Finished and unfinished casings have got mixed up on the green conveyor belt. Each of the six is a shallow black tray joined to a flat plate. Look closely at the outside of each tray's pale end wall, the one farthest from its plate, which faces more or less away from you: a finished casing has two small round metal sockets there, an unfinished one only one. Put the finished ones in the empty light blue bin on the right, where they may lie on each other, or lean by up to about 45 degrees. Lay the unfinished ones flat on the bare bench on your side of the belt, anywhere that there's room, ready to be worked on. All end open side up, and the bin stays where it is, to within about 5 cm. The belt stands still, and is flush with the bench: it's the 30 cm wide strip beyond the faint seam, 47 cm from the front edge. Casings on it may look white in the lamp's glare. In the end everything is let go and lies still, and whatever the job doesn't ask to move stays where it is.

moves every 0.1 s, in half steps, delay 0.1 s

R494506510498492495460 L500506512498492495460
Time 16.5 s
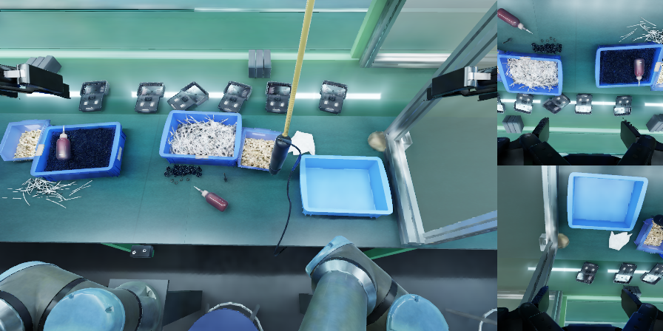C564 R588584332500587549400500499088 L407583334501587549400500501088

R490510522498484492460 L501510523498484492460
R477526549493462480460 L500524553493462480460
R468536569489448474462 L502534574490446472460
R454548596486426463479 L501548601486426463477
R450552607486418460486 L502552611485418462483
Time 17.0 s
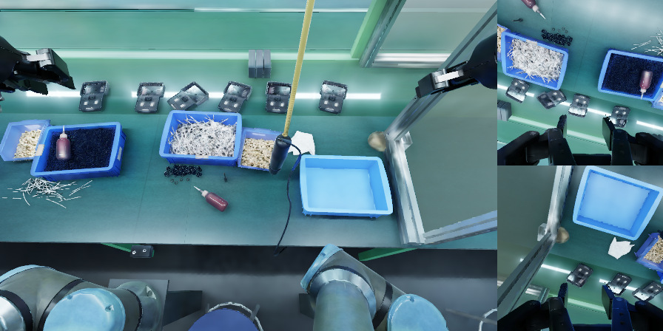C564 R583589341500590544404513473038 L407588344500589545404513475040

R446556614486410460500 L502556620483412461500
R446554614485412464500 L502556620485410462500
R446554614484410466500 L502558620485410464500
R446556614484410466500 L502556620483408468500
R446556614485408469500 L504558621484408471500
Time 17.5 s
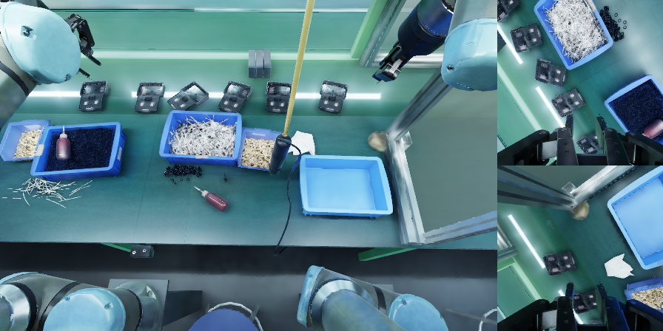C564 R571601367500594533451529417030 L407601371500594533451529418031

R446556614485408473500 L503558618483406472500
R448556615484406475500 L503558618484406475500
R446558614483406477500 L502556620484406475500
R446558614484404480500 L502558620484406480500
R444558613485404482500 L501560617483404481500
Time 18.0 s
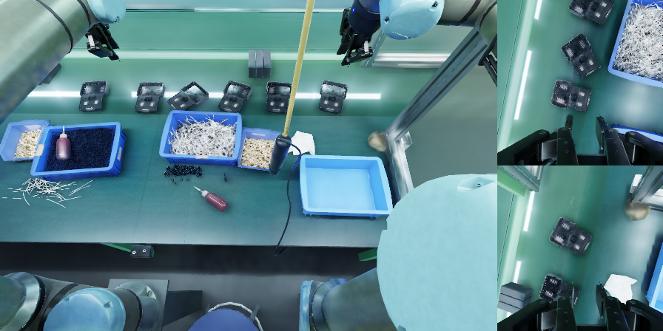C564 R559614393500598520527520406030 L408614399500598521526520406031

R447558612485404485500 L503558618484404484500
R447556612484404487500 L502558620484404487500
R447558612483404489500 L502560620485404490500
R444558613484404491500 L500560619483402493500
R450554603487414495500 L501554606485412494500
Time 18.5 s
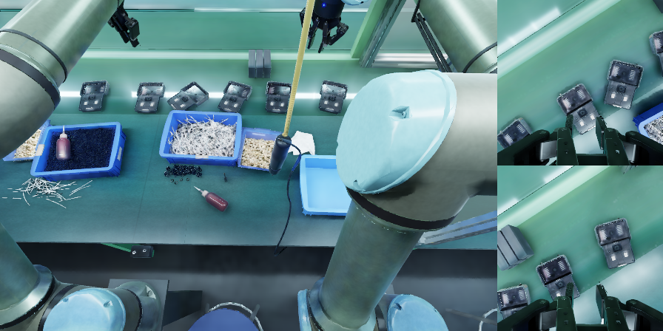C564 R547627419500600508587504451030 L409627426500600508587504450031

R456548592488422498500 L501550597486420497500
R470534563492444498500 L502534567492446498500
R477526542494462499500 L502526547494462499500
R490512517497484498500 L500512516497486501500
R495506509498494499500 L500508509497492501500
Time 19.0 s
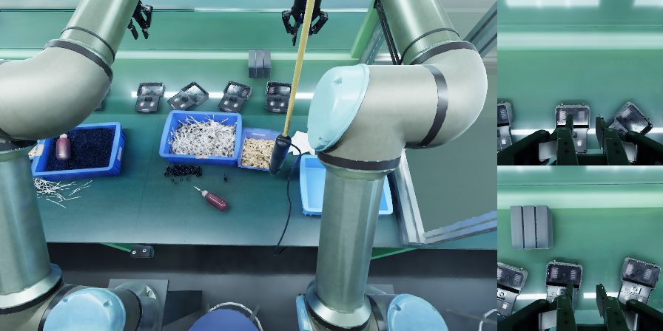C564 R539635435500600500600500497030 L409635443500600500600500497031

L498502499
hold
hold
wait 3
R490510497502502501500 L494514494
R482524492 L487526486
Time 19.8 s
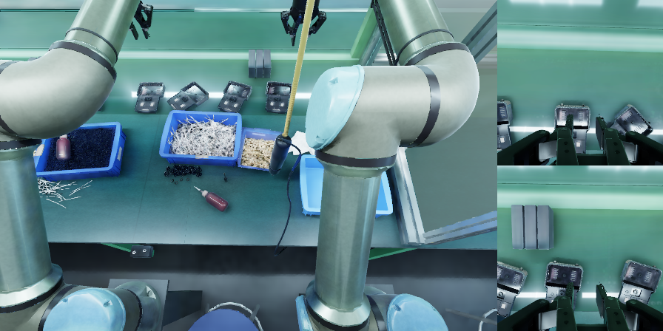C564 R539636436500600500600500498030 L409636443500600500600500498031

R458554481506506501500 L468554471501502498500
R442574477510508499500 L454572459
R425594470513512498500 L441594449
R423598469513512498500 L439600445502502501500
R426598468512512500500 L439598445
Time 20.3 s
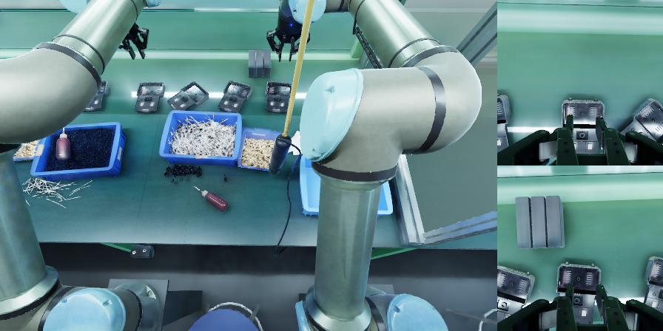C564 R527651431501600507600500492030 L400652435500600500600500497031

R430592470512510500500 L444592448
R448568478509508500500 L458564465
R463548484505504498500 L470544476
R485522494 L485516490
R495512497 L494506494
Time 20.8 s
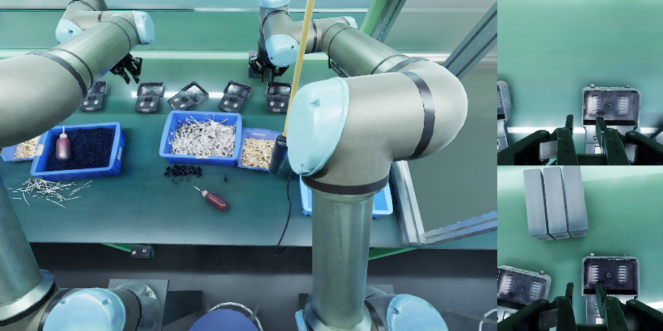C564 R514667426502599514599500486030 L390669426500600500600500497031

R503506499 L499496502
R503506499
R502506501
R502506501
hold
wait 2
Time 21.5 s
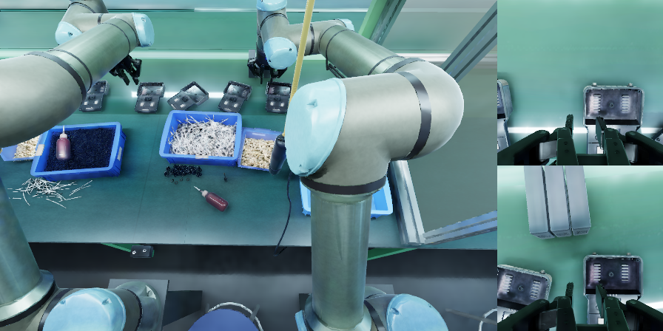C564 R514668426502599514599500486030 L390670426500600500600500497031

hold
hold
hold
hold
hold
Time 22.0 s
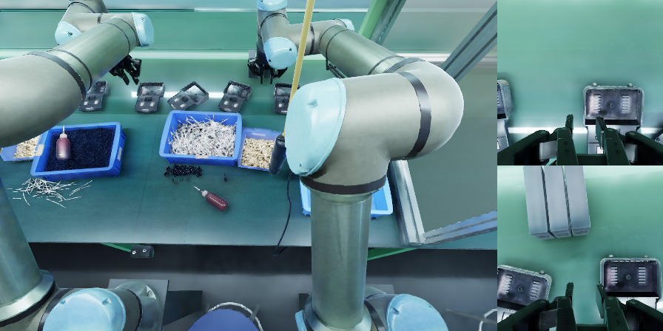C564 R514668426502599514599500486030 L390670426500600500600500497031

hold
R515500502 L501514510
R530500503 L503526520
R543522505 L502554517
R543540505 L502570508
R528556504 L503564499
R512558500 L502548497
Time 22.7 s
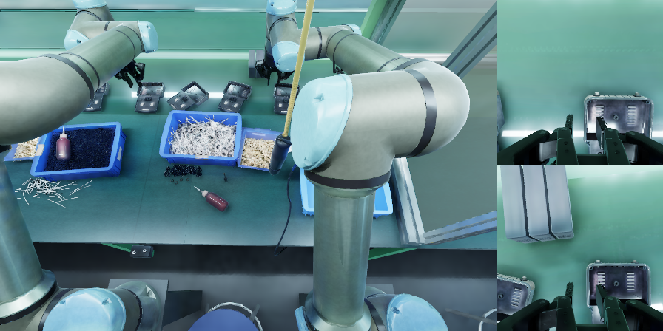C564 R521673427502599514599500486030 L390678429500600501600500497031

R498544499 L502526497497500501470
R497532498 L502518497497500501470
R497516498499500502470 L503510499498500499470
R497510496499500502470 L504508497498500499486
R499504497500500500471 L504506497
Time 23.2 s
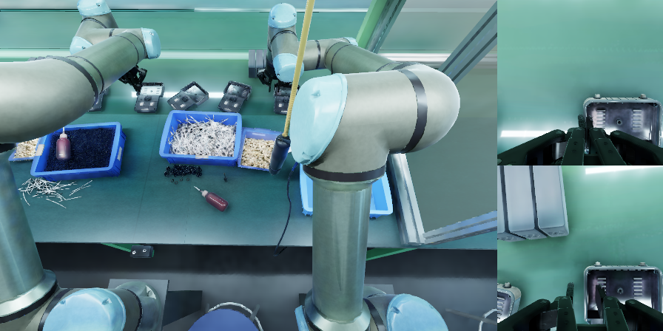C564 R522680428502599514599500486020 L390682429500600500600500497003

R501504498500500500488 L499506497
R499500497 L501482498
L501458498
R497478496 L537432500
R498454499 L574418502
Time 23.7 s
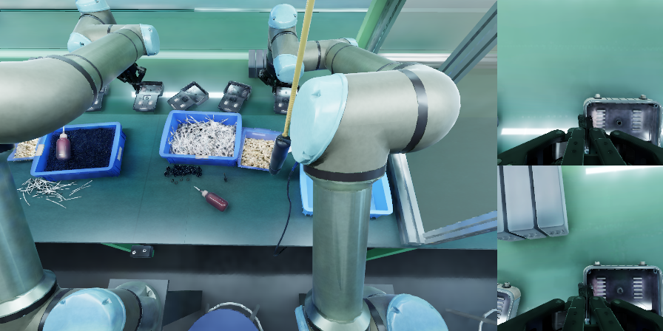C564 R522681427502599514599500486003 L390678428500600499600500497003

R506406490 L624442500
R511374481 L644466500
R532378438502498501497 L661490498
R551406405500496500497 L660494500
R569444371 L661498498
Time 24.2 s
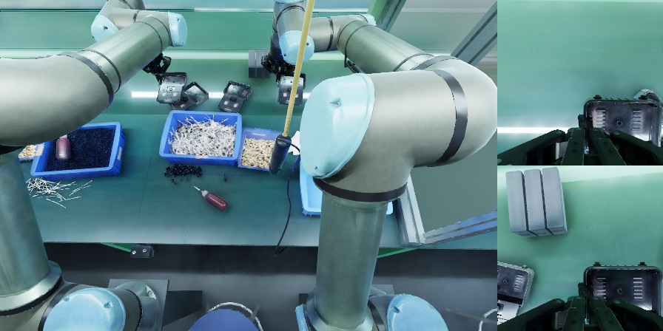C564 R526660420501599513599500486003 L419669428500600499600500497003

R571466368501496498497 L660498500
R575488361503496499497 L660498500
R572492362503494499497 L661500498
R573496360 L663500499
R572494362500494500497 L661502498
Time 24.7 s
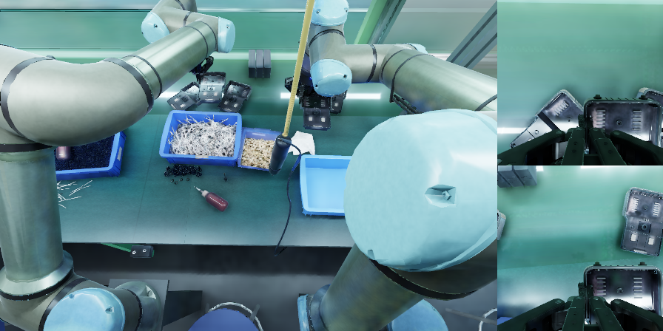C564 R542655389502599514600500490003 L456668428500600500600500497003

R575496361 L661502498500498500497
R574496363502494501497 L661502498
R574498363 L661502498
R574498363502496501497 L659502497
R572504366500496500497 L657504498
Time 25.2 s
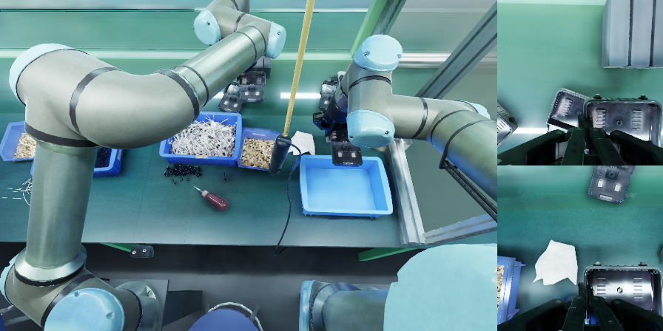C564 R559655356500599514600500494003 L493668428500600500600500498003

R568508369 L652506497
R550518402 L617512499
R534524434 L583514498
R515520474 L538510498
R508508490 L517504498
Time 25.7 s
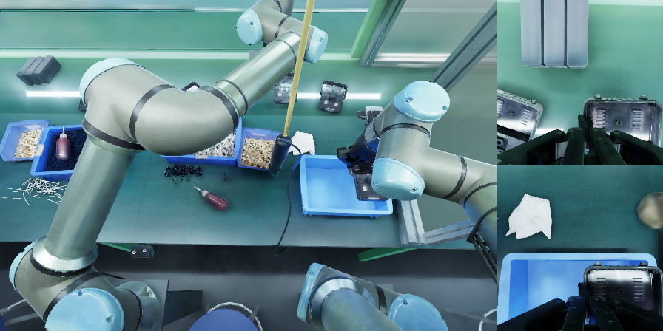C564 R571658333500599513600501495003 L520670428500600500600500498003

hold
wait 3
R499514497 L502518501
R498530495 L502534501
R498562495 L502552501
R499582497 L500558500
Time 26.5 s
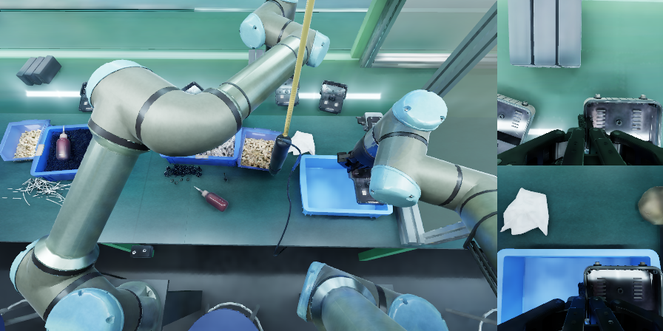C564 R571662333500599514600500495003 L521674428500600500600500498003

R500584500 L500548500
R500572500 L500536500
R500548500 L500518500500500500514
R499534497 L500512500500500500512
R498514499500498500514 L500502500500500500512
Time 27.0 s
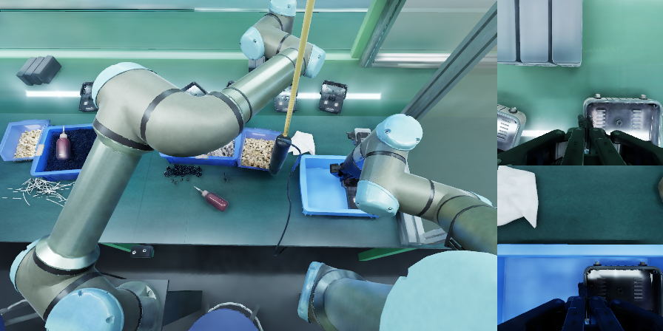C564 R571678332500599514600500495003 L521682428500600500600500498008

R498508499500498500510
R500500500500498500510 L500484500
L500466500
R501480498500500500518 L477434501500502500516
R500458500500500500518 L453414502501506498516
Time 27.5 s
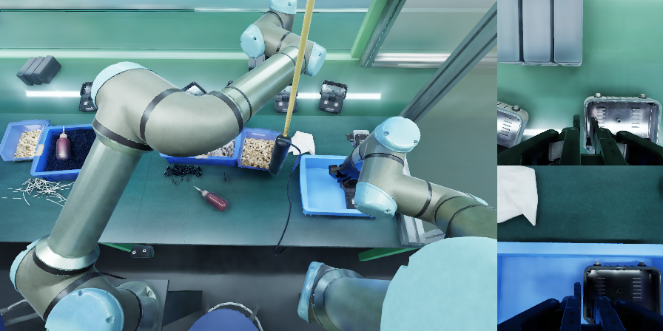C564 R571679332500599514600500496013 L520679428499600499600501497015

R497416514500500500516 L408428501501518498516
R492392530 L379456499500526500500
R481396572498500499500 L359480499502532501500
R472418604497500498500 L358488501502532501500
R461456632494500499500 L365498501501530498500
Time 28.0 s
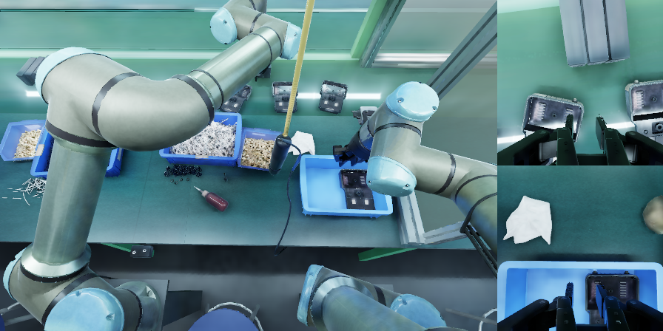C564 R569660340500599513600500496031 L497668427499600499598500481031

R460474638493498501500 L373500503501526498500
R458494641493498501500 L408506501501516498500
R460498642493498501500 L437510502502510501500
R458502641494500499500 L474508502
R458502641493500501500 L487500502
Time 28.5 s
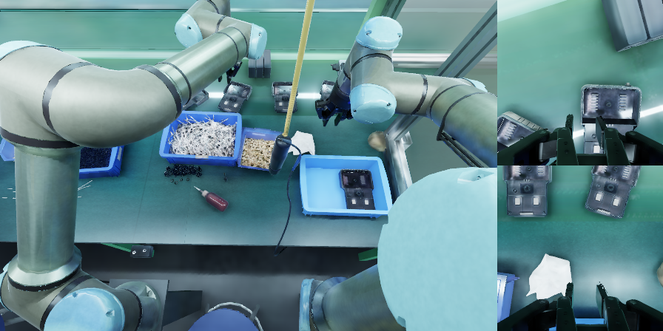C564 R560655373500600508600500497031 L475670427500600500594500466031

R458502641493498501500 L499494502
R460502642493498501500 L499494502
R459508640494498499500 L499496502
R459514640494500499500
R463538628494500499500
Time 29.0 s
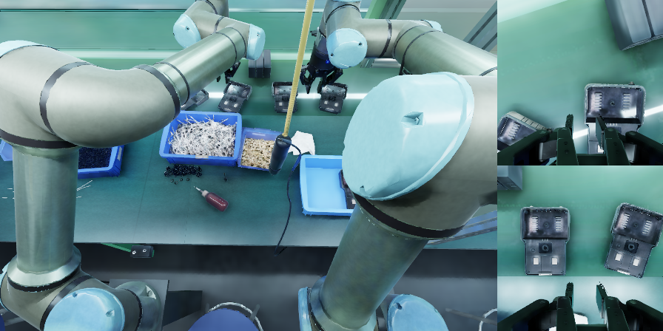C564 R550656405500600503600500498031 L474670428499600500594500466031

R466556616
R479564571496498500500
R489558537
R496534507
R497514505
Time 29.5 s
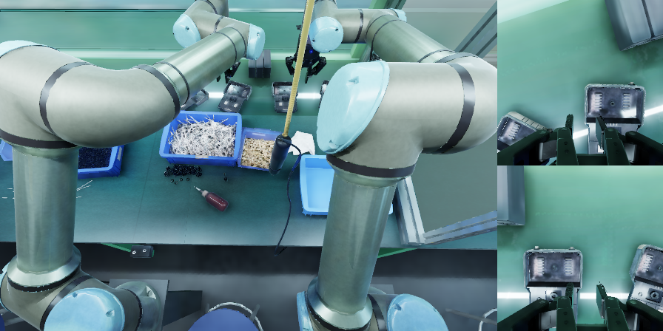C564 R545667424500600500600500498031 L474670428500600500594500466031

hold
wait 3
R497514510 L508512511
R496528520 L514522524
R497552519 L512552520
R497566510 L505572507498502499500
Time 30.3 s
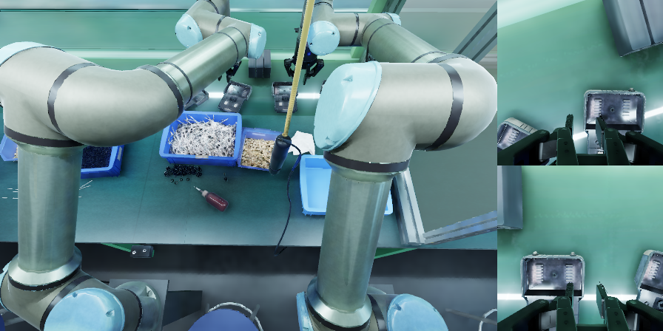C564 R545671427500600500600500499031 L475671430500600501594500466031

R499558502 L501568498
R498542499 L502550497
R501520498500500500470 L499528497499500502469
R499512497500500500470 L499518497499500502469
R500504500500500500471 L499510497499500502470
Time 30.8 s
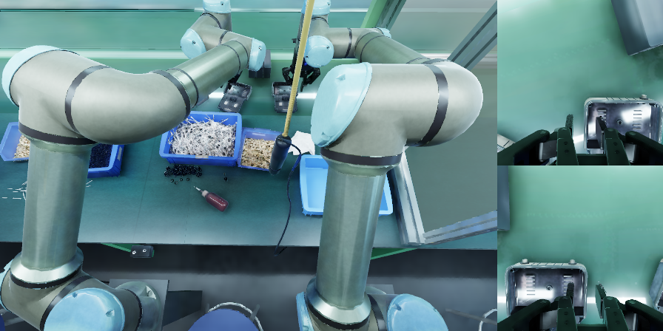C564 R544681427500600500600500499020 L476681431500600501594500465023

R500504500500500500488 L502508497498500499486
R500502500 L502508497
R501500498 L502506497
R501480498 L502482497
R501460498 L502460497
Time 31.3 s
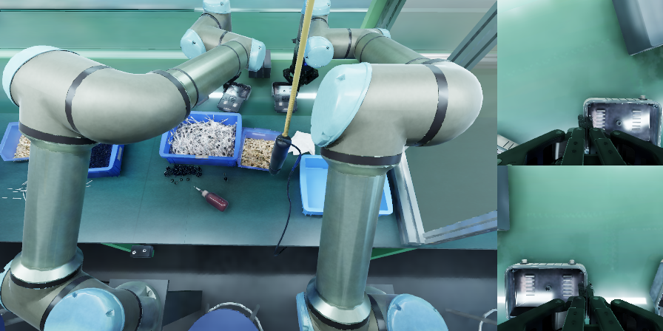C564 R544681427500600500600500499003 L476681431500600500594500465003

R502414492 L501408498
R505380487 L501370503
R514378446 L476370469
R522396411 L453396437502498501497
R531434373 L421440399500494500497
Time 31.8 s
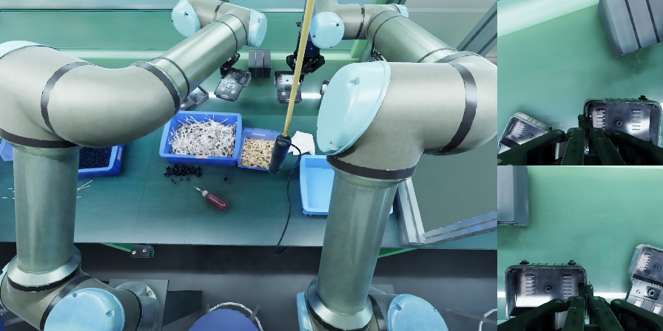C564 R545662421500600500600500499003 L474661427500600499594500465003

R533458365 L411466389502490501497
R537484356500502500497 L404488376500488500497
R536488357 L406490377502488501497
R536494357 L403494378500488500497
R534494356 L403496378500488500497
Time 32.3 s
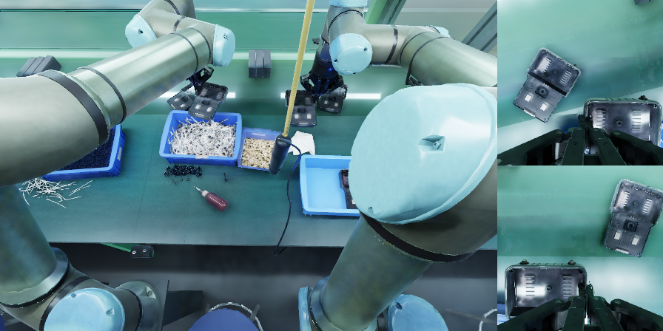C564 R553655389500600499600500498003 L453655401500600500596500472003

R535496355502502501497 L403496378501488498497
R537494356 L406496377501486498497
R537496356 L404498376500486500497
R534498356 L404498376500486500497
R533506363 L404498376502486501497
